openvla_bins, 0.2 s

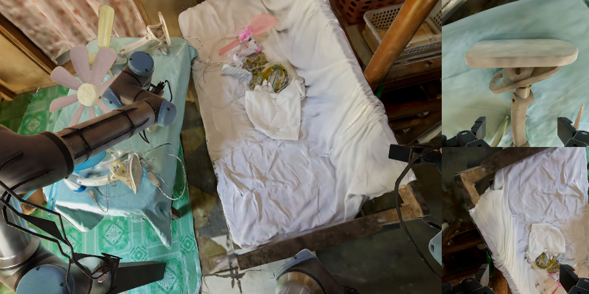R 394 10 537, 9 -9 99, -99 -9 8, 88. L -342 -194 1079, -34 19 92, -40 86 -33, 87. Camera 1027, -6 -38 -92

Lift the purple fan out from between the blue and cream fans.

128 128 128 128 128 128 255 128 128 127 128 128 128 254
